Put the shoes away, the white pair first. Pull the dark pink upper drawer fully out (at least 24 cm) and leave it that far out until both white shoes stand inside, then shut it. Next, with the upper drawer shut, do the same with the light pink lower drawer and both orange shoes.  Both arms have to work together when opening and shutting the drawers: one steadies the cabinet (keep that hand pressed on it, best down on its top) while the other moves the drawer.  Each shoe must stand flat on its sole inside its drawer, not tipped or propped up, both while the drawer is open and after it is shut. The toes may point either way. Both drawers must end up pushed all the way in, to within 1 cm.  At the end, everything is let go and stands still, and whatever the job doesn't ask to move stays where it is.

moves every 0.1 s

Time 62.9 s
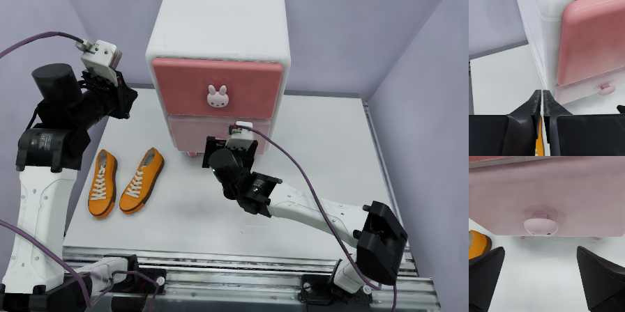C559 R496668356488529595597522506083 L443615364530524592595502468004

R490535510501512513500 L520426520513496493500
R492524509502510511500 L521426528514495493500
R496510506503508509500 L524439541513495494500
R498502504503506507500 L526451552512494494500
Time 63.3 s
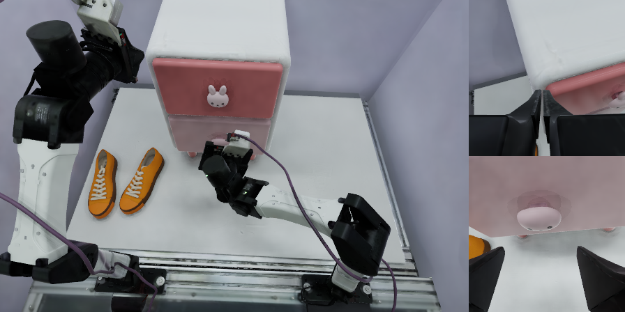C559 R493677358491529595596529500083 L452594373531510595595502469004

R500499502502505505500 L525472553508494495500
R501498501502505503500 L523484551506494496500
R502500501501504502500 L516489538506494496500
R502500501501504502500 L511487526507495496500
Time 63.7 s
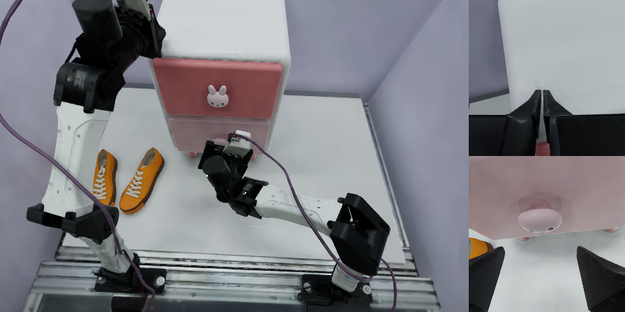C559 R493676358492528596595531499083 L460594389528509596596502472004

R501500500501504502500 L505484512507496496500
R501500500501504502500 L502476504509497496500
R501500500501504501500 L501473501509498496500
R502500500501504501500 L501474500509499496500
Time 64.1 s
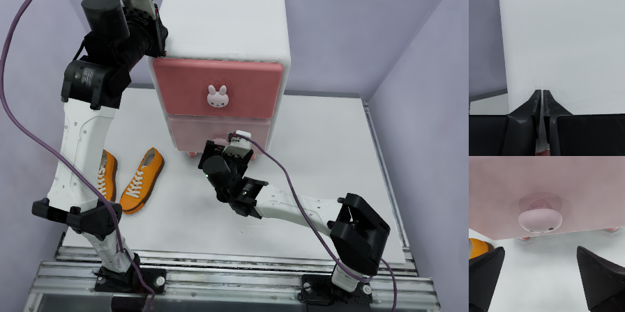C559 R493676358492528596595532499083 L460594391526509596597502474004

R501500500501503501500 L502477500508499496500
R501500500501503501500 L503482501506499496500
R501500500501503501500 L503483501506499496500
R501500500501503501500 L503483501506500496500
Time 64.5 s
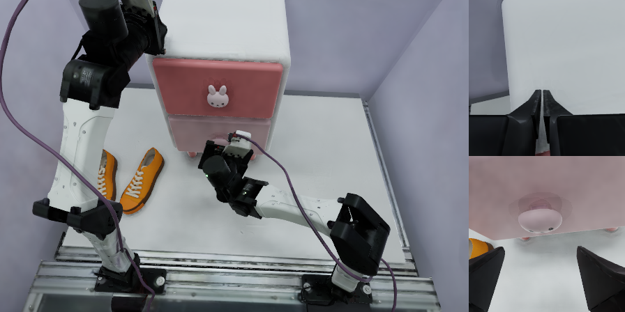C559 R493676358492528596595532499083 L460593391525508596597502475004

R501500500501503501500 L503485501506500496500
R501500500501503501500 L503485501506500496500
L503485501506500496500
L503485502506500497500
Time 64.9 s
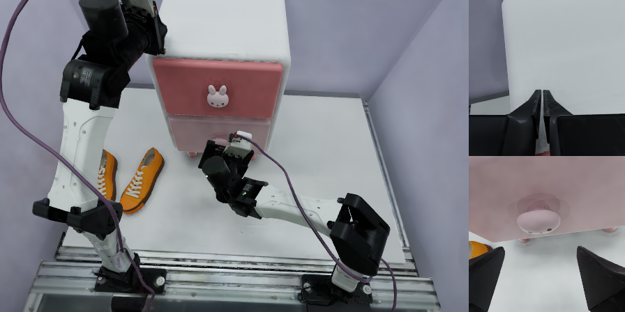C559 R494676358494527596595532497083 L460593391525508596597502475004

L503485501506500497500
L502485501506499497500
L502485501506499497500
L502485501506500497500
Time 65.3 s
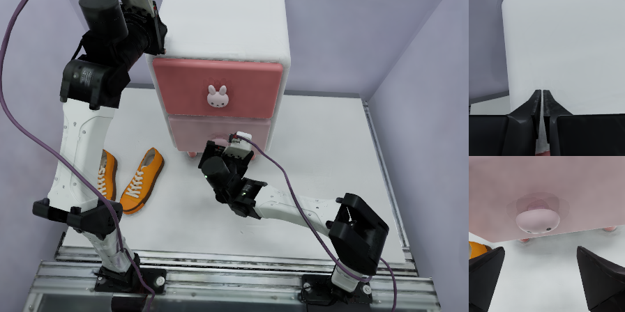C559 R494677358494527596595532497083 L460593391525508596597502475004

L503485501506500497500
L503485501506500497500
L503485502506500497500
L503485501506500497500
L503485501506500497500
L502485501506500497500
L502485501506500497500
L502485501506499497500
L502485502506499497500
R496502511 L502498498500500498500
R493504522 L501510494494500499500
R491506532 L500528488486500501500
R491505537 L499542484480500503500
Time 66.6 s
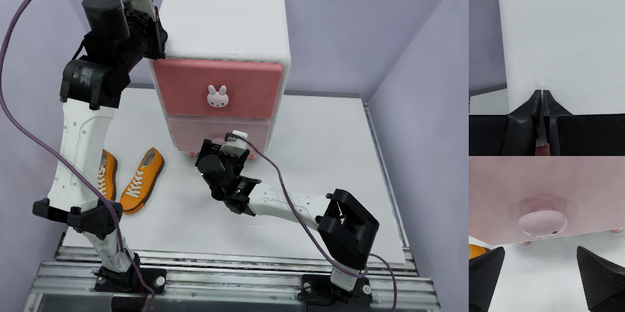C559 R491679361495527596595532496083 L460596390525513596597502474004

R496501534 L498543483479499504500
R496498528 L498550480476499504500
R496495517501497500500 L498554481475499505500
R496494510501497500500 L499559483474500505500
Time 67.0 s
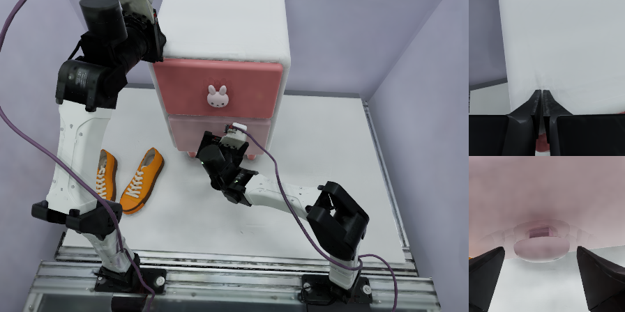C559 R491681369496527596594533494083 L459597387525517595597502474004

R498494507501497499500 L500558486475500505500
R499494506500497499500 L500558487475500505500
R499495506 L500558488475500505500
R499495506 L500558489475500505500
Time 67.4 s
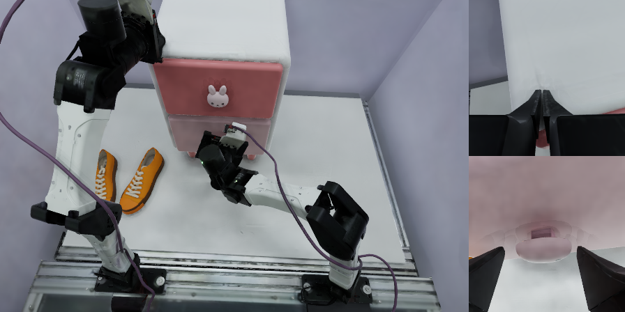C559 R490681369496527596594533495083 L459597386525518595597502474004

R499495506 L500558489476500505500
R500495506 L500558491476499505500
R500495506 L501558492476499505500
R500496506 L501558492476500505500
R500496506 L501557492476500505500
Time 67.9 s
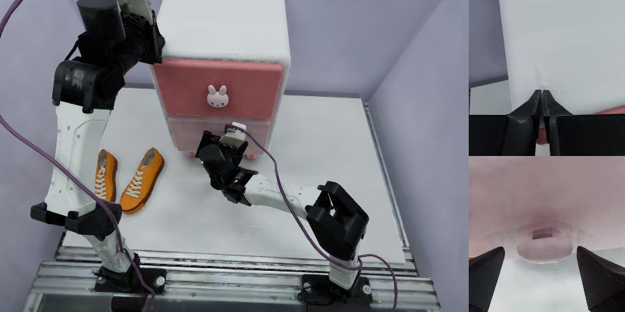C559 R490681369495527596594533495083 L459597386525518595597502474004

R500496506 L501557492476500504500
R500496506 L501557493477500505500
R500496506 L502557494477500504500
R501497505 L501557495477499504500
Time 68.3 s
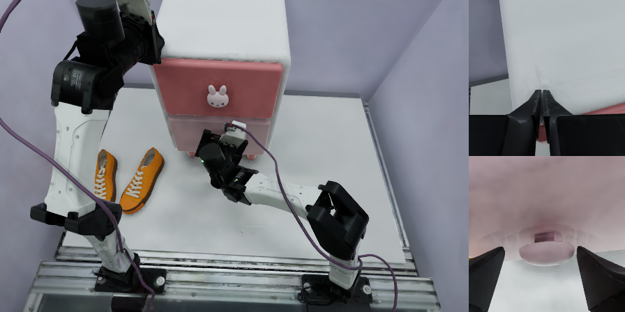C559 R490680370495526596594534496083 L459597385525519595597502474004

R501499504 L501557495477499504500
R501500504 L501557495477499505500
R501499503 L502557495477500505500
R501499504 L502557495477500505500
R501499504 L502557495477500505500
R501499504 L502557495477500505500
R502499504 L502557495477500505500
R501500504 L502557494477500505500
R501500503 L502557495477500505500
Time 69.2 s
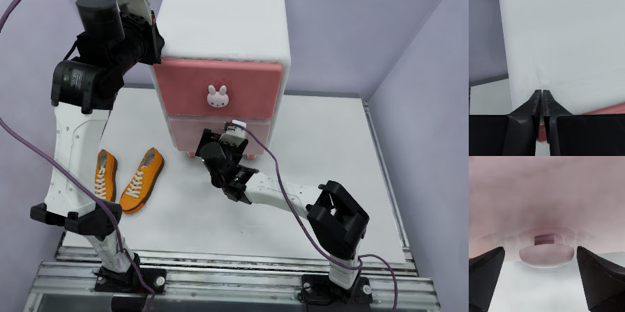C559 R490680371494526596594533496083 L459597385525519595597501474004

L502557495477500505500
L502557495477500505500
L502557495477500505500
R500500502500499499460 L501557495477500505500
R501500501500499499460 L502557495477500505500
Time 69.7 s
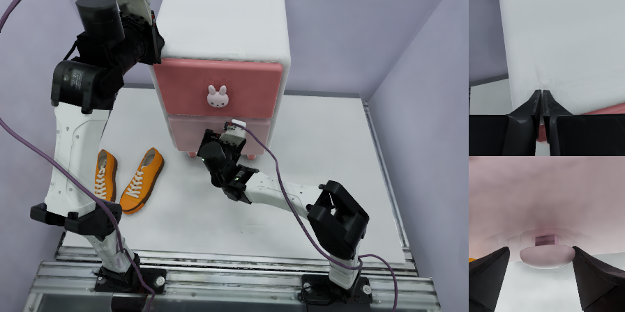C559 R490680371494526596594533497072 L459597385525519595597501474004

R501501501500500499460 L502557495477500505500
R495497500501498503460 L501557495477500505500
R495496500501498503460 L501557495477500505500
R495497500501498503460 L501557495477500505500
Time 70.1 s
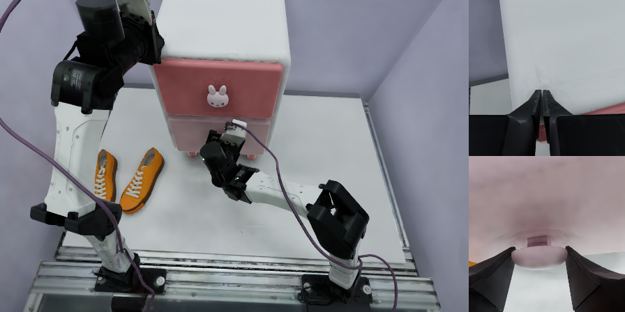C559 R492681371497527596595530495057 L459597385525519595597501475004

R495497484501498503490 L502557495477500505500
R495497468501498503490 L502557495477500505500
R496498447501498503490 L501557495477500505500
R498499427500498503490 L501557495477500505500
R498500415499498503490 L501557495477500505500
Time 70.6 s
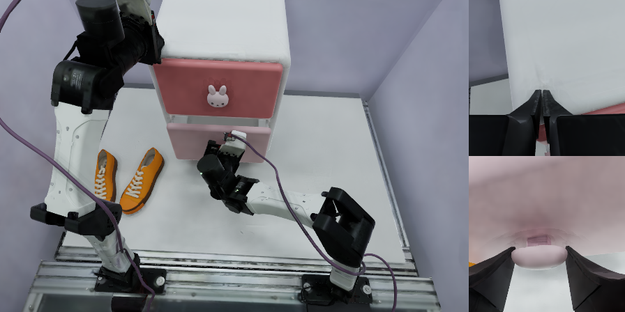C559 R491680360497526597595530495057 L459597385525519595597501475004

R498500413499498503490 L502557495477500505500
R499500414 L502557495477500505500
R499500414 L502557495477500505500
R499500415499498502490 L502557495477500505500
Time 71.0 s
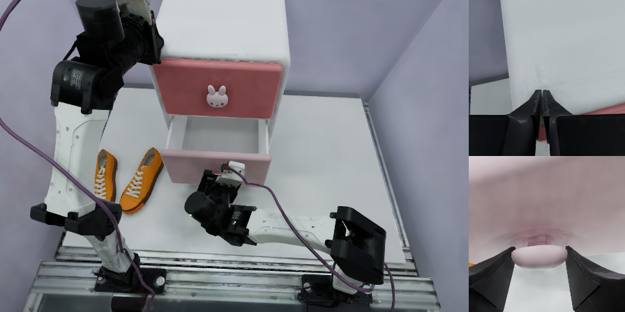C559 R490680337498525597595530494057 L458597385524519595597502475004

R500500416499498503490 L502557495477500504500
R500500423499498503490 L502557495477500504500
R500501430498497503490 L502557495477500504500
R499501445498498503490 L502557495477500504500
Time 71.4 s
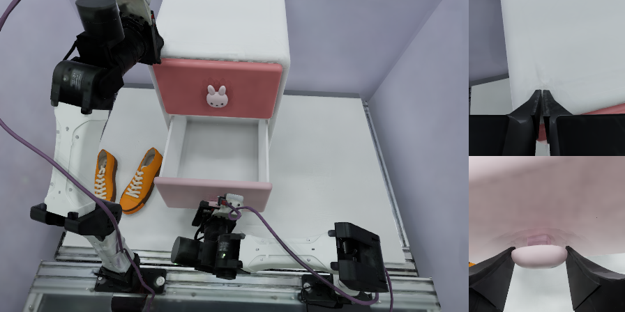C559 R489680317497525597595529495057 L458597385524519595597502475004

R499501455498498503490 L502557495477500504500
R499501469498498503490 L503557495477500504500
R500501479499499503490 L503557495477500504500
R500501486500499503490 L503557495477500504500
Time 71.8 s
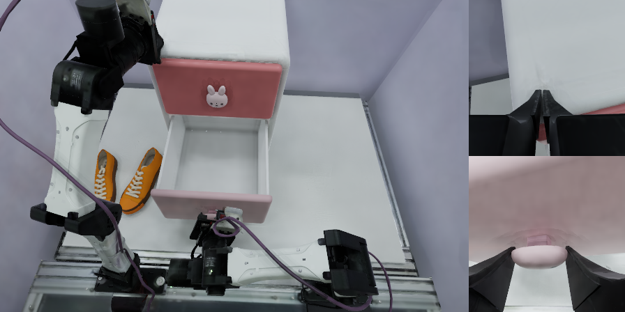C559 R489680309497526597596529495057 L458597385524519595597502475004

R500501489500499503490 L503557495477500504500
R500501491500499503490 L504543500484500503500
R500501492500499503490 L505529504490500501500
R499501492500499503490 L506507511500500499500
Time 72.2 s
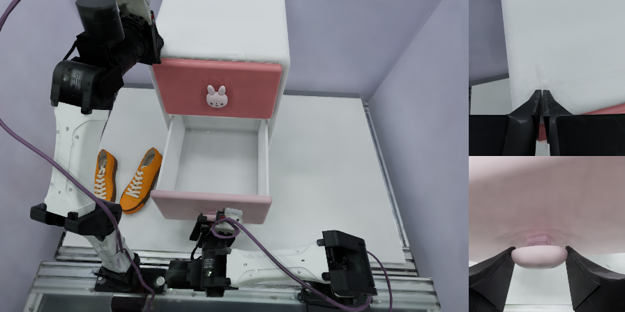C559 R489680309497526597596529495057 L458597385524519595597502475004

R499501492500499504490 L508487517510500496500
R499501492500499503490 L496474512514499495500
R500501492500499503490 L483460504518497494500
R500501492500499503490 L460462483515494494540
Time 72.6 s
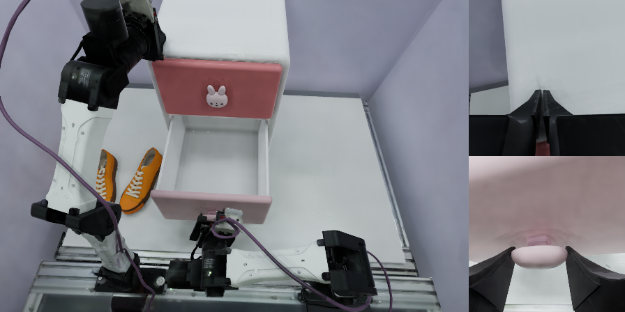C559 R489680309497526597596529495057 L457597389523514596597501476009

R499501492500499503490 L440464466512492495540
R499501492500499503490 L430476457509490496540
R500501492500499503490 L432488455506490497540
R500501492500499503490 L444517467500492498540
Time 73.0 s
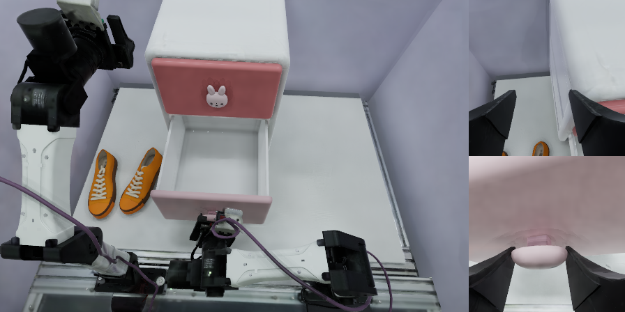C559 R489680309497526597596529495057 L433596378509512599600500491072

R500501492500499503490 L454538480495494499527
R500501492500499503490 L463554491492495500507
R500501492500499503490 L468560495491496502500
R499501493500499503490 L471559494493497503500
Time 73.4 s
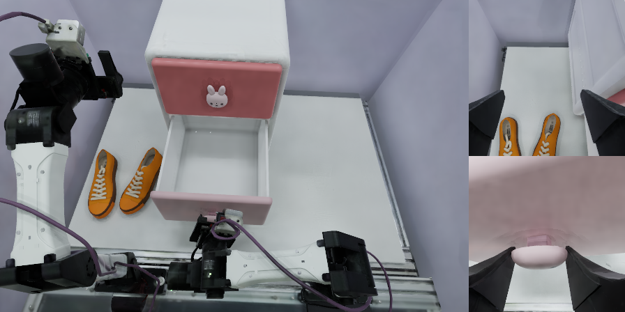C559 R489680308496526597595530496057 L419619373500530595600498500089

R500501495 L472555492495497504500
R500500497 L472552491497497505500
L473551492497497506500
L473552493497497506500
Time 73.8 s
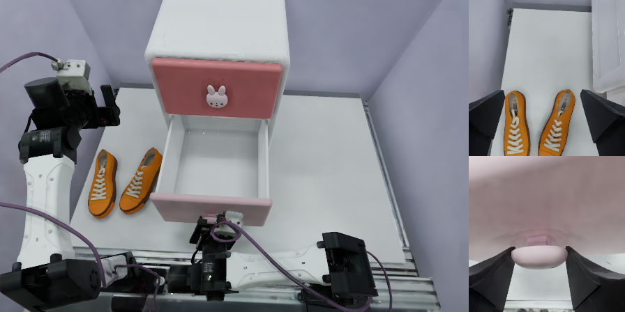C559 R489680307496526597595530496057 L410643368495544590600500506089

L472554493497497506500
L472555492497497506500
L472556491497497506500
L472554491497498506500
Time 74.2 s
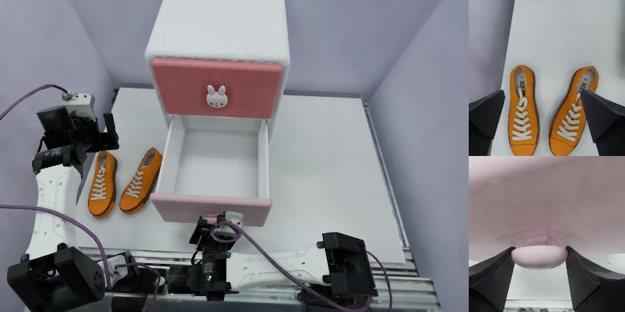C559 R489680307495526597595530496057 L402668362489557582599503512089

L472555490498498507500
L472554490498498507500
L473555490497498507500
L476548492498498506500
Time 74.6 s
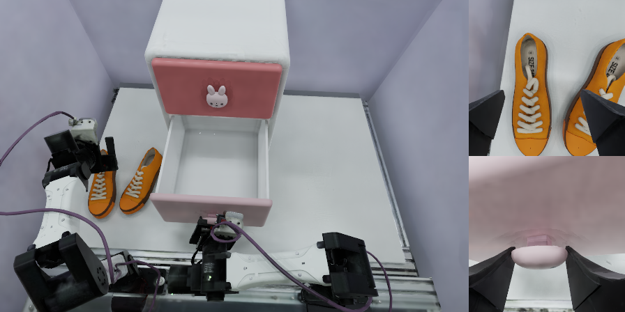C559 R489680307495526597595530496057 L396687356485564575599506515089

L477543494499498506500
L481531497500499505500
L483521500502499506500
L487507505503500505500
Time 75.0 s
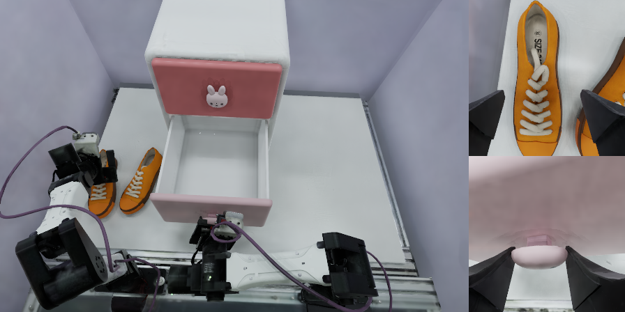C559 R489680307495526597595530496057 L391701351482569571598509517089

L490500506504501505500
L492497507504501504500
L493497506504500504500
L494497506504500503500
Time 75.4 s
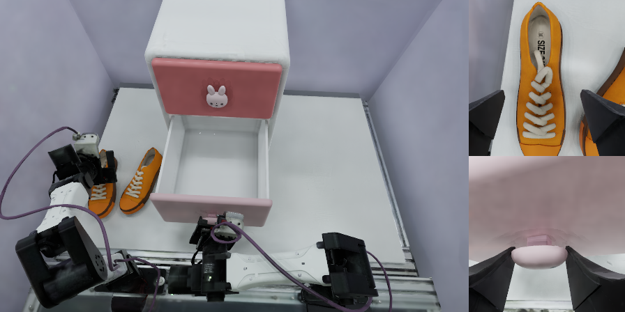C559 R489680307495525597595531497057 L390701352481568571598510516089

L495498505503500502500
L496499504503500502500
L496499504503500502500
L496499504503500502500
L496499504503500502500
L496499504502500502500
L496499504502500502500
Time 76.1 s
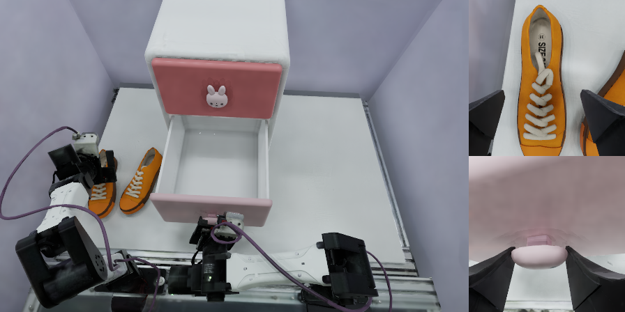C559 R489680307495525597595531497057 L390701352481567572598510517089

L496500503
L496500503
L496500503
L497500503
L497500502
L497500502
L497500502
L497499502
L497500502
L497500502
L497500502
L497500502
L497500502
R500500500500500500505 L493512503
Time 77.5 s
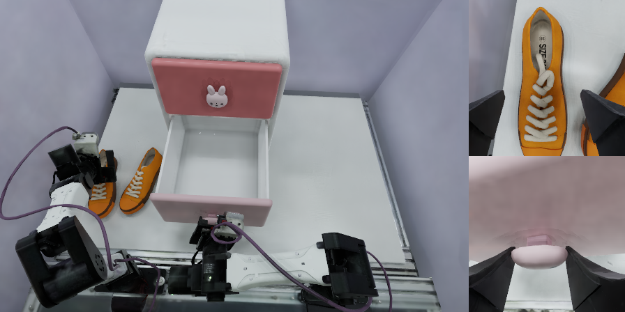C559 R489680307495525597595531497057 L390701352480566572598511516089

L490525503501500500500
L490536501
L492537502
L495525505504502501500
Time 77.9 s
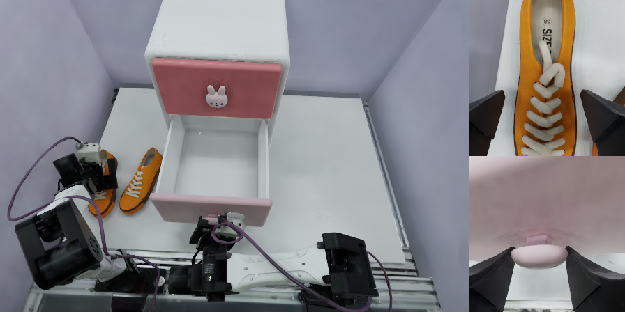C559 R489680307495525597594533496057 L387714350480569569598510518089

L495514509506502502500
L495503510506502502500
L497496510505502502500
L499494508504502501460
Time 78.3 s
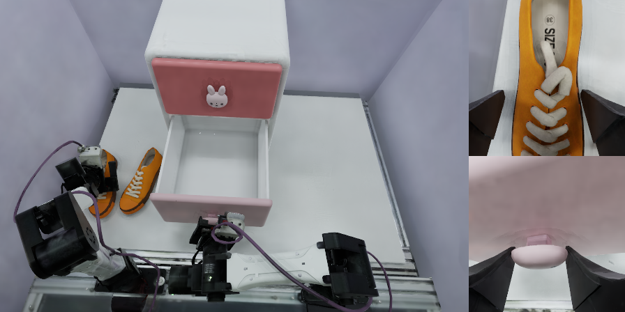C559 R489680307495525597594533496057 L386717352479567571598511518083

L500495505503502500460
L500496504502501500460
L500496504502501500460
L500496504502501501460
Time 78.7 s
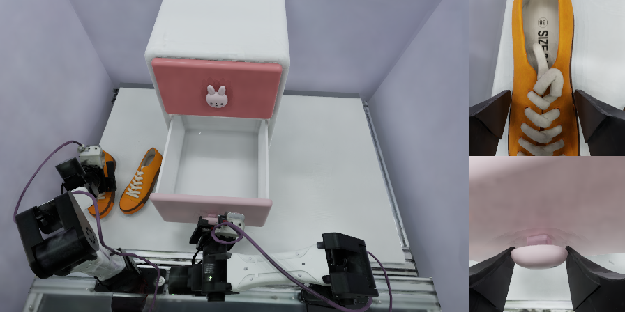C559 R489680307495525597594533496057 L386717352480567572598511517074

L499496504502501500460
L503479504502502501490
L507461505502502501490
L520437506503508504490
L529414509506514507490
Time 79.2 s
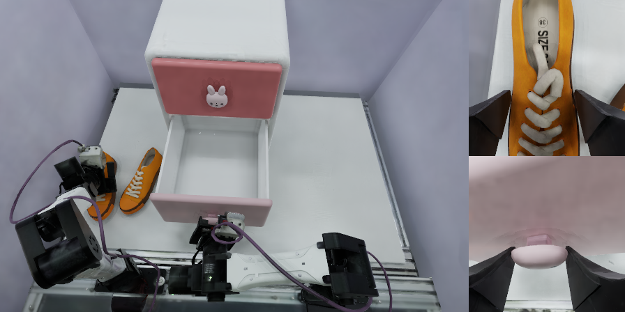C559 R489680307495525597594533496057 L389713349482569570598510515074

L537398513510519511490
L543396510510521511490
L551406502508522509490
L556414494506523508490
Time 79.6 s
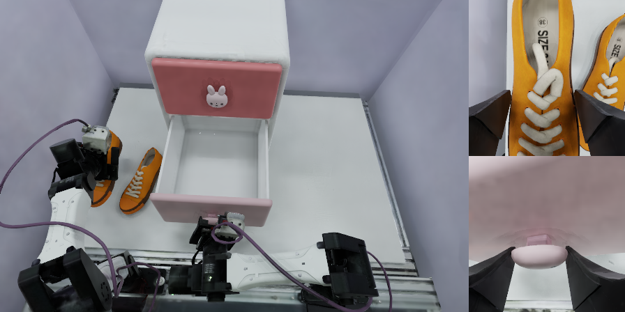C559 R489680307495525597594533496057 L401686352490561579598520497074

L559418488506524508490
L560416485507524508490
L561415482509525508490
L561415480510525508490
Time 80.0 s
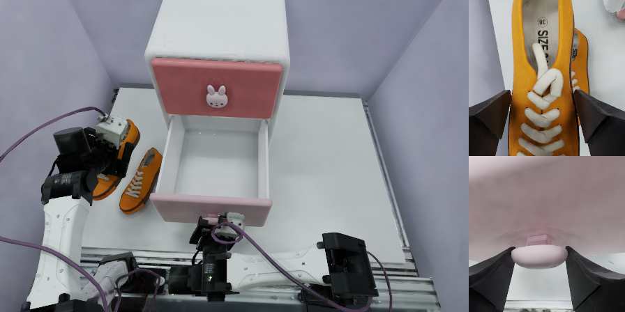C559 R489680307495525597594533496057 L419665348505557582593527475074

L564420477510527507490
L566424476510528506490
L571435479509529505490
L573444482508530504490
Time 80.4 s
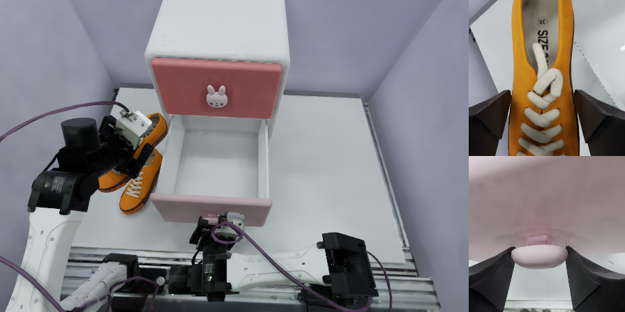C559 R489680307495525597594533496057 L441647342529553580579534449074

L567458488505526503490
L559469495504522503490
L543476500504515502490
L532477501505510500490
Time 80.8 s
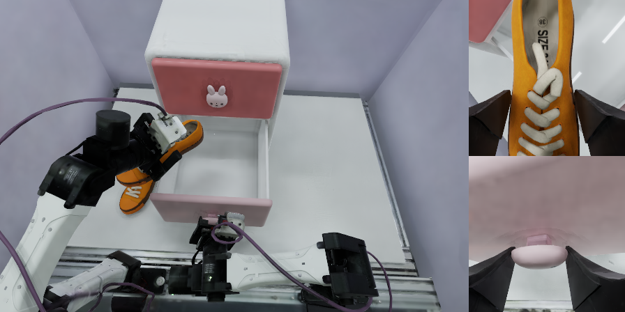C559 R489680307495525597594533496057 L461645340546557568562534429074

L516474501507504499490
L507471501508502498490
L502470501509500497490
L502470500509500496490
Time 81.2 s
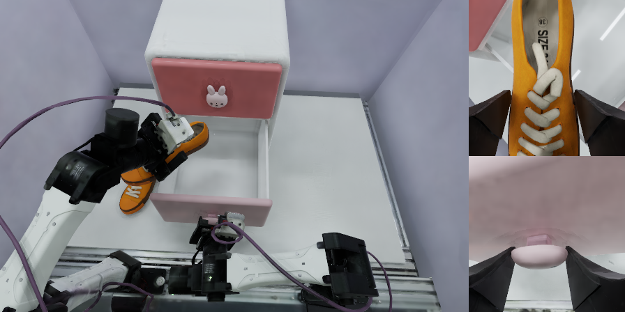C559 R489680307495525597594533496057 L463645340547558566560534427074

L502471500509500496490
L502472501509500496490
L503472500509500496490
L503472500509500496490
L503472500509500496490
L503472500508501496490
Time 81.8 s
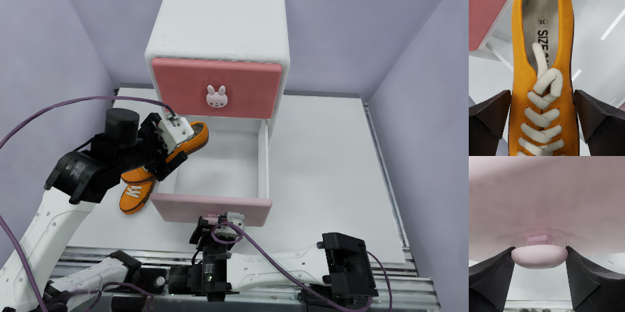C559 R489680307495525597594533496057 L463645340547558567560535428074

L503472500508501496490
L503473500508501496490
L503476500507501497490
L503478500507501497490
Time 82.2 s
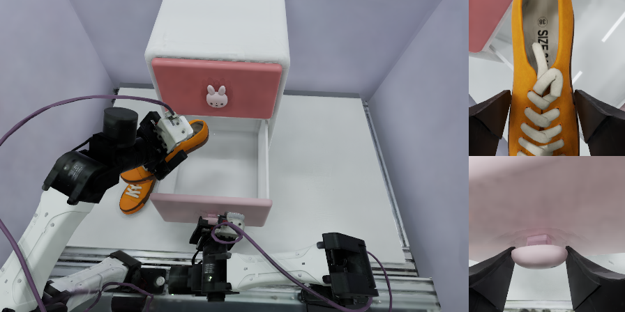C559 R489680307495525597594533496057 L463643340547557567560535428074

L503478500507501497490
L502478500507501497490
L502478500507500497490
L502478500507500497490
L502478500507500497490
L502478500507501497490
L502478500507501496490
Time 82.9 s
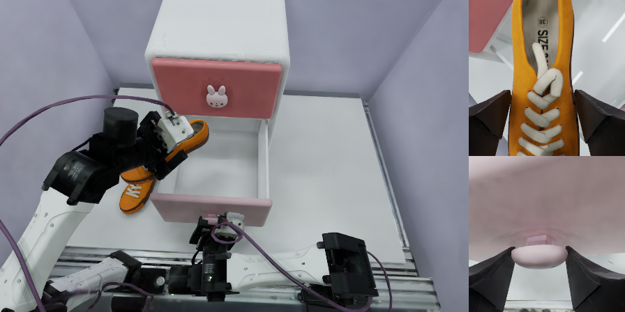C559 R489680307495525597595532496057 L463643340547557568560536428074

L502479500506501497490
L502482500506501497490
L502482500506501497490
L502483500505501497490
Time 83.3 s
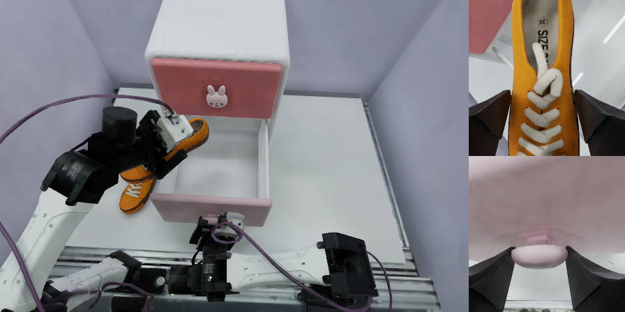C559 R489680307495525597595532496057 L463642340547556568560536429074

L502483500505501497490
L513480495505507500490
L525478490504513502490
L545481494503517504490
L558490501501518505490
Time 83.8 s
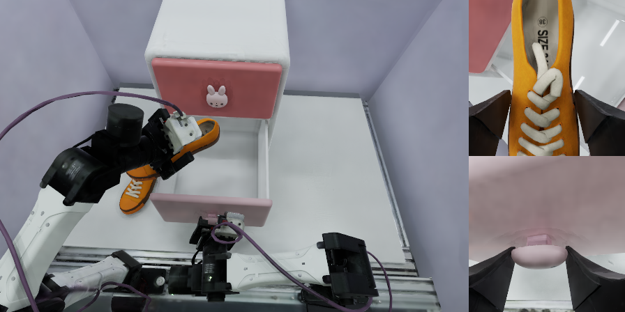C559 R489680307495525597595532496057 L469637338553554565553539424074

L561507512499512503490
L559518519497505501490
L548527523496496497490
L543532527496489492490
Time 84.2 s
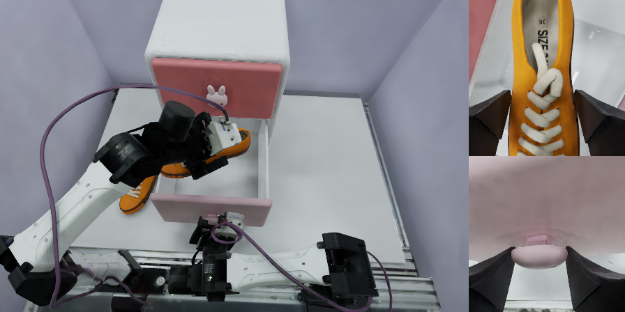C559 R489680307495525597595532496057 L490646341557562554540536416074

L529543528495486490490
L518554528494484490490
L509559530494488491490
L506557532495493491490
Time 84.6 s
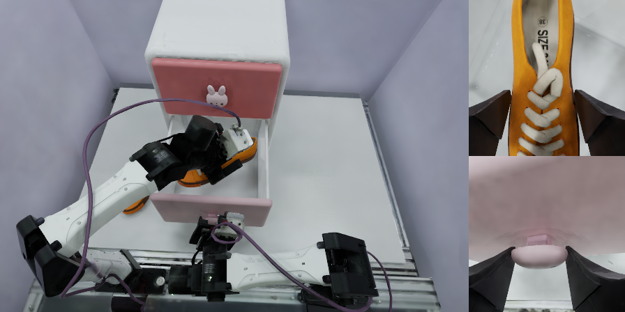C559 R489680307495525597595532496057 L495663345553566553549528417074

L504550536497503490490
L507546537498512490490
L510535531501520491490
L512526525503525492490
